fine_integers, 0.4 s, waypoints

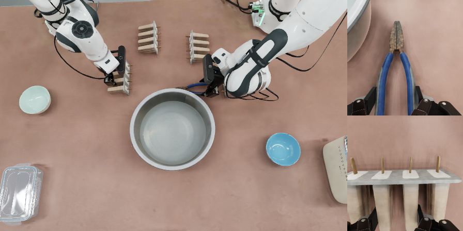R 288 -266 31, 1 5 -100, 100 1 1, 61. L 353 146 25, 2 -50 -86, -100 -1 -2, 65. Camera 830 29 1042, -32 -2 -95, 2 100 -3
28849,-26641,3065,-21912,-22093,-695,6092,35275,14567,2494,19399,-19237,5420,6515

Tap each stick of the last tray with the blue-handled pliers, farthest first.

28769,-26646,2769,-21920,-22033,-656,2077,30938,2183,13130,20599,-16366,7956,5385
